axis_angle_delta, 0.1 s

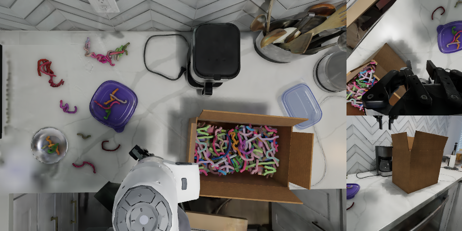R 437 166 337, 1 -1 -100, 58 81 0, 35. Camera 542 154 967, 3 -2 -100, 15 -99 3

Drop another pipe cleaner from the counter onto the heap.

position: -0.5 3.5 -2.7; rotation: 0.09 0.12 -0.99 5.8; gripper: 3.4
